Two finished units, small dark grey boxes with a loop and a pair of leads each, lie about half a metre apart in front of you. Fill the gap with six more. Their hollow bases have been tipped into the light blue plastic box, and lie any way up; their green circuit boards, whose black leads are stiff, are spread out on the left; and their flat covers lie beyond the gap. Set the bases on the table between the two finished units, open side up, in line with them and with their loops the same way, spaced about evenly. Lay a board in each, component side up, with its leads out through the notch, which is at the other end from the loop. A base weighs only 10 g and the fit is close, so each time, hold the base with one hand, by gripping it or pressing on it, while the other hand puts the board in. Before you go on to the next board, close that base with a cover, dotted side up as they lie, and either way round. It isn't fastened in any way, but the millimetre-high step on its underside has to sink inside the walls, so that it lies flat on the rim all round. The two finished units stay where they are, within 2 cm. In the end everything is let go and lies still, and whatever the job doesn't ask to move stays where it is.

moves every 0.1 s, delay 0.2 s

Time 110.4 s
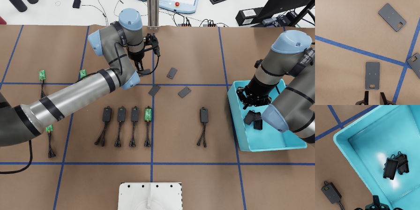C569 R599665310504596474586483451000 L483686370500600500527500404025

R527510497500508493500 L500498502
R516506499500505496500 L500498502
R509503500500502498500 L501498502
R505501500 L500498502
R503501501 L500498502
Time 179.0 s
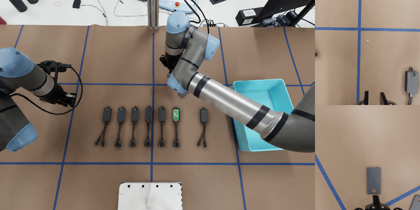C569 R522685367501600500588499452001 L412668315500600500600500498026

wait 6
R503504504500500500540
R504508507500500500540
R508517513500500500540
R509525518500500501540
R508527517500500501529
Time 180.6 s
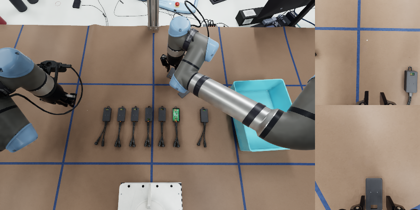C569 R525694371500600500588500452044 L412667315500600500600500498026

R498506500
R498504500
R498502500
R498501500
hold
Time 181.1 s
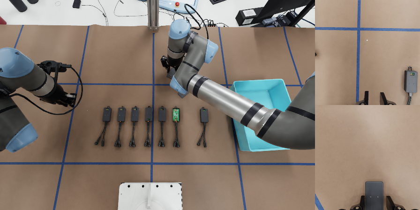C569 R525697371500600500588500452045 L412667315500600500600500498026

hold
hold
hold
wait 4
R500500500500500500460
R500500500500500500460
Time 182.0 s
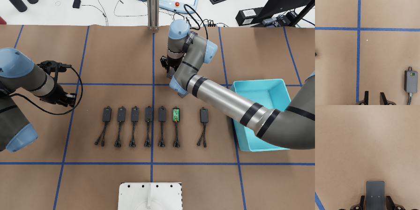C569 R525697371500600500588500453045 L412668315500600500600500498026

R500500500500500500460
hold
R500500500500500500467
R500500500500500500467
R500500500500500500467
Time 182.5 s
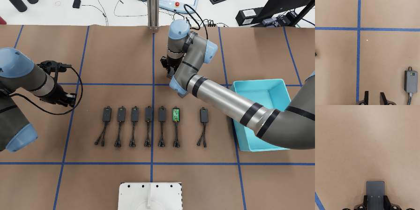C569 R525697371500600500588500453034 L412668315500600500600500498026

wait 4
R500493500
R501486500
R503471491500498500490
R507459483500497499490
R514460458500491499490
R519465434500486499490
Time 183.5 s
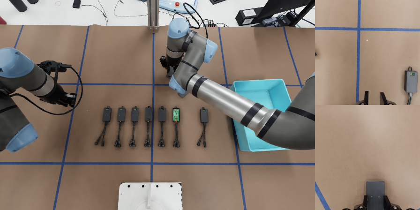C569 R524694370500600500588500453034 L412668315500600500600500498026

R524475413500482500490
R526484398500479500490
R528493391500477500490
R529499388500477500490
R527506392500477500490
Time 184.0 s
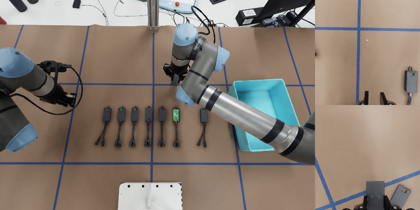C569 R529685351500600500594500466034 L412668315500600500600500498026

R526510398500479500490
R523511412500481500490
R520512424500484500490
R516509442500488500490
R512507457500491500490
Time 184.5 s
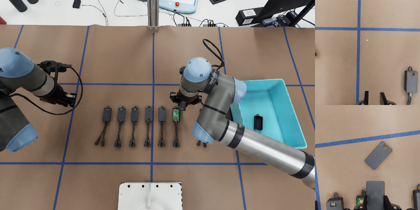C569 R536687320500600500599500488034 L412668315500600500600500498026

R508505473500494500490
R505503484500496500490
R503502492
R502501496
R501500498
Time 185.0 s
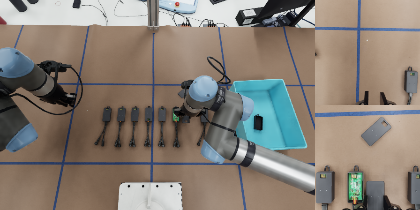C569 R539689307500600500600500498034 L412668315500600500600500498026

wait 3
R498501502
R493502503
R483504507
R473506511
R469507513
R468508513500501500490
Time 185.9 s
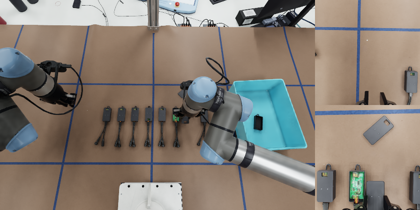C569 R537689307500600500600500499034 L412668315500600500600500498026

R475509510
R483509507
R490508504
R494507502
R497505501
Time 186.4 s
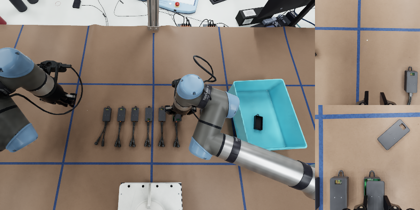C569 R529692310500600500600500498034 L412668315500600500600500498026

R498503501
R499501501
hold
hold
hold
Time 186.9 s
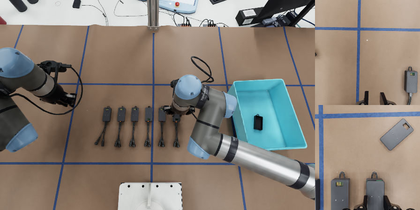C569 R528693311500600500600500498034 L412668315500600500600500498026

hold
hold
R500501500
hold
R500502500
R500503500
R500502500
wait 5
R500500500500500500514
R500500500500500500510
R500500500500500500510
R500500500500500500510
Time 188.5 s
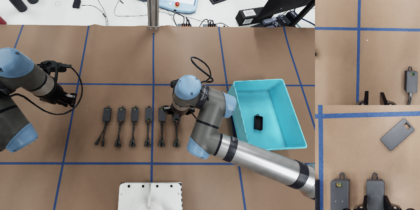C569 R528694311500600500600500498034 L412668315500600500600500498026

R500503500500500500507
R499505500
R500506500
R500506500
R502505500
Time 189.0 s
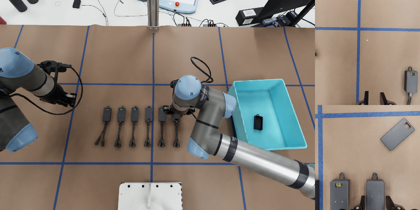C569 R528694311500600500600500498044 L412668315500600500600500498026

R503503500
R504502500
R505502500
R506501500
R505501500
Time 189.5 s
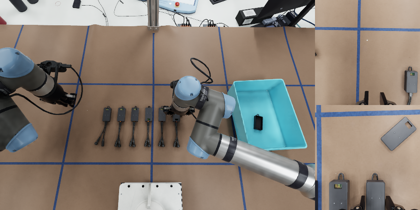C569 R528695311500600500600500498044 L412668315500600500600500498026

R504500500
R503500500
R500499500
R497498500
R497491500
R496484500
R499480489
R502479478
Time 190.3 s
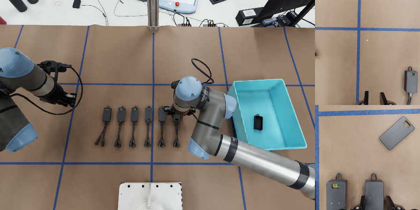C569 R529695311500600500600500498044 L412668315500600500600500498026

R504483475
R505488473
R504493480
R503496487
R503498492
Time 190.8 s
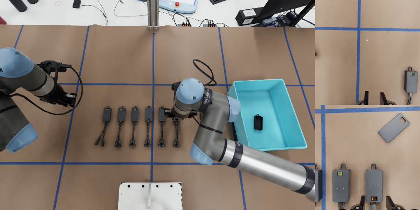C569 R529690306500600500600500498044 L412668315500600500600500498026

R502499496
R502500498
hold
hold
hold
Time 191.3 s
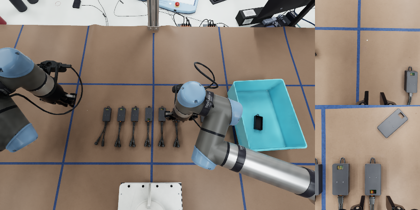C569 R529689303500600500600500498044 L412668315500600500600500498026

R501494499500501499506
R501487500500501499506
R512474498500501499506
R522463497500502500506
R546457495500503500500
R567456492500504500500
R583456489500505500500
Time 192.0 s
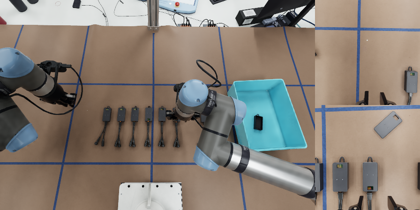C569 R532684302500600500600500497050 L412668315500600500600500498026

R592457488500506500500
R597458487500506500500
R600458486500506500500
R602462486500507500500
R603467485500507500500
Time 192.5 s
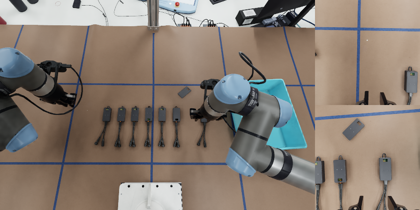C569 R555672299500600500600500492050 L412668315500600500600500498026

R604479485500507500500
R605490485500507500500
R604507485500507500500
R602520485500507500500
R595528486500506500500
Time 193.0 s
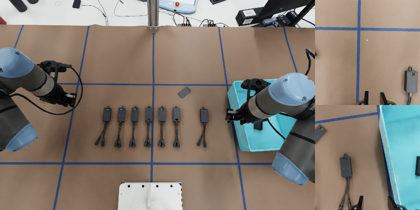C569 R586664294501600500599499485050 L412668315500600500600500498026

R589534487500506500500
R576532489500505500500
R565529491500504500500
R549523493500503500500
R536517495
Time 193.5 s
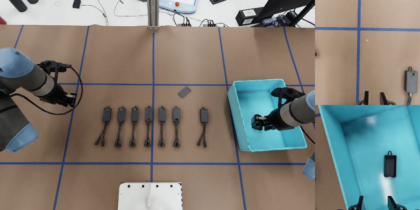C569 R614672290500600500598500479050 L412668315500600500600500498026

R523511497
R514506498
R508503499
R504502500
R503501500
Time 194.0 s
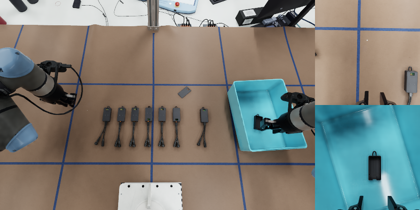C569 R624677289500600500597500477050 L412668315500600500600500498026

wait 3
R502504504
R502508507
R504520517501500501500
R505530525
R506537528501500502500
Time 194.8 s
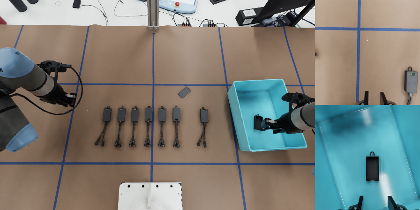C569 R625678289501600500597499476050 L412668315500600500600500498026

R506541528
R504537521
R502533514
R500525508
R499520504
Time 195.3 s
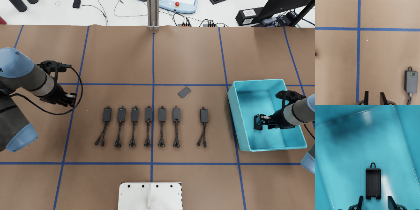C569 R627688296499600501597501476050 L412668315500600500600500498026

R498515502
R498512501
R498510501
R498508501
R498505501
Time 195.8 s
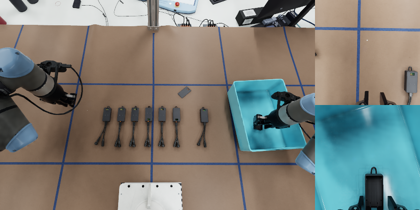C569 R627694298499600501597501476050 L412668315500600500600500498026

R498503501
R498502500
hold
hold
hold
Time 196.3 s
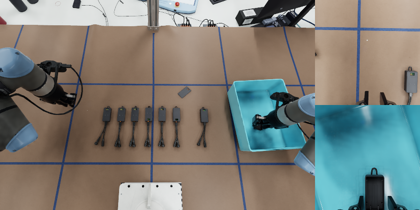C569 R627696298499600501597501476050 L412668315500600500600500498026

R499500501501500500460
R499500501501500500460
R499500501501500500460
hold
R500500500500500500465
R500500500500500500465
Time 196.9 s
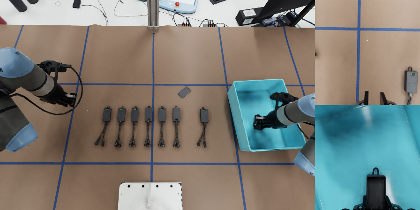C569 R627696298499600501597501476036 L412668315500600500600500498026

R500500499500500500465
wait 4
R501494500
R501488500
R501476500
R501467501500499500490
R501447501499498500490
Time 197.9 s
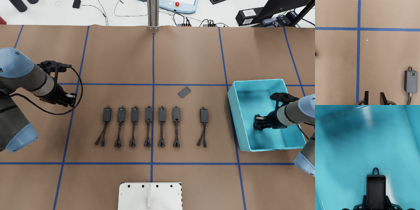C569 R627695298499600502597501476036 L412668315500600500600500498026

R501431501499496500490
R487418502499494500490
R473411503500492500490
R449422506500492500490
R429434508500491499490
